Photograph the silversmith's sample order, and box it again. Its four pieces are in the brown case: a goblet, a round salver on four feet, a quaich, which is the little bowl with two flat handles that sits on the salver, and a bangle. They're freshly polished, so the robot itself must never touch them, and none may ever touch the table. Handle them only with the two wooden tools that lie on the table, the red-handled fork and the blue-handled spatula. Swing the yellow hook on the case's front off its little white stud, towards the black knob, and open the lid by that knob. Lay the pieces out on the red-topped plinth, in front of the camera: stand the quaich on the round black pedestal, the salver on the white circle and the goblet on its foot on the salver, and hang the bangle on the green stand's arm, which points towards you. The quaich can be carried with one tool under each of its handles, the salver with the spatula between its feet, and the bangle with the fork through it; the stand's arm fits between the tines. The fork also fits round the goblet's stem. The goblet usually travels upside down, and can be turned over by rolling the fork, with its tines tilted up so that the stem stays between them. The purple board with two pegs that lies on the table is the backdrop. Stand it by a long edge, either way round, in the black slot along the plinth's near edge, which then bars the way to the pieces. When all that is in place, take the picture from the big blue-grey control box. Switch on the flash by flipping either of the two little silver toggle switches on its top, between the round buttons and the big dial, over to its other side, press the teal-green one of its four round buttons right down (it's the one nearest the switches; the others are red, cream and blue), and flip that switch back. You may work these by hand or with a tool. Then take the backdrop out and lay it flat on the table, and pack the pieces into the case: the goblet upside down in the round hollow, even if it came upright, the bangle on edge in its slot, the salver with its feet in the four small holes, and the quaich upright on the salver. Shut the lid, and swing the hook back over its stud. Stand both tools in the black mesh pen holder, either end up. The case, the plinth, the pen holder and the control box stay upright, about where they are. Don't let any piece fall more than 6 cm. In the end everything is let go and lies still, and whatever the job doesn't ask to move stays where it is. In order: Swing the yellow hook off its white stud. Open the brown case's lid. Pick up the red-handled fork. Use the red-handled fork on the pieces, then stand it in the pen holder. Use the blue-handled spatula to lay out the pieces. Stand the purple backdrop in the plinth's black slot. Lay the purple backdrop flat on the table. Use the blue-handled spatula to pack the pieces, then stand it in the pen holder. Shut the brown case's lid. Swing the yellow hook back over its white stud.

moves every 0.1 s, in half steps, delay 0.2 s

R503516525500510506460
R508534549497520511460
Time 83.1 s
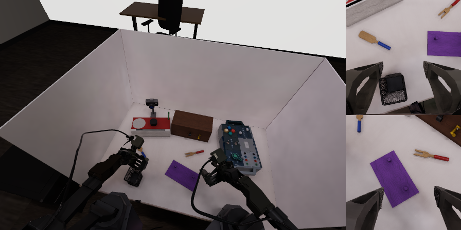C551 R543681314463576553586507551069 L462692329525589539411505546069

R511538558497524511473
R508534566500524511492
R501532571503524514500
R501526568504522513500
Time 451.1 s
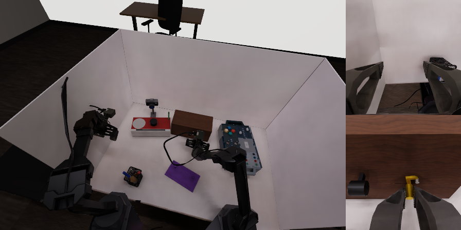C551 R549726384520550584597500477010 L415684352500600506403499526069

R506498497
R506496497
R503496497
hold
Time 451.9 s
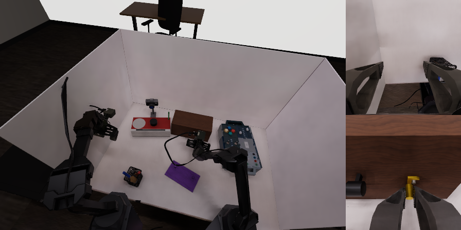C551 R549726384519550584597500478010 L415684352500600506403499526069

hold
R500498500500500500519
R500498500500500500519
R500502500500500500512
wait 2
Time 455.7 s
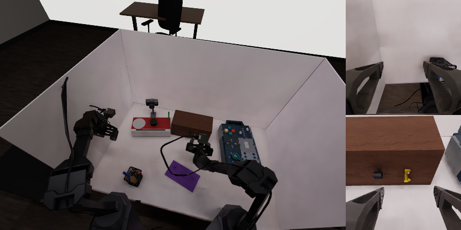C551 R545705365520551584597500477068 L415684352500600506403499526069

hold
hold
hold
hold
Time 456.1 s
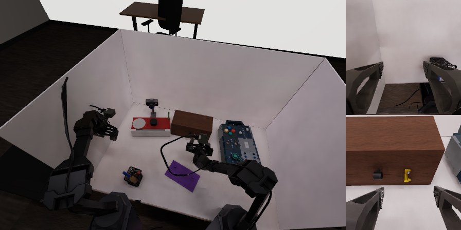C551 R545705365520551584597500477068 L415684352500600506403499526069

done
